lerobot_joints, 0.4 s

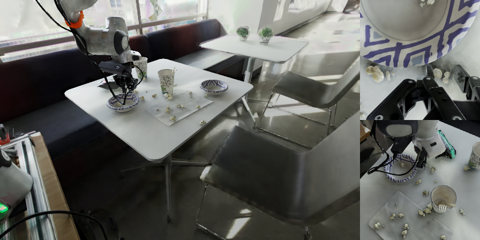R joints 4 39 27 -112 -26 144 21, 519 314 17, -2 2 -100, -43 90 3, 36. Camera 189 -521 463, 51 63 -59, 77 -63 -1
{"j1.pos": 4.0, "j2.pos": 39.0, "j3.pos": 26.8, "j4.pos": -112.3, "j5.pos": -25.8, "j6.pos": 144.4, "j7.pos": 21.4, "grip.pos": 41}

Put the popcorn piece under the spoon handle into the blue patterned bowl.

{"j1.pos": 5.7, "j2.pos": 38.9, "j3.pos": 25.4, "j4.pos": -111.9, "j5.pos": -26.8, "j6.pos": 144.2, "j7.pos": 22.6, "grip.pos": 40}
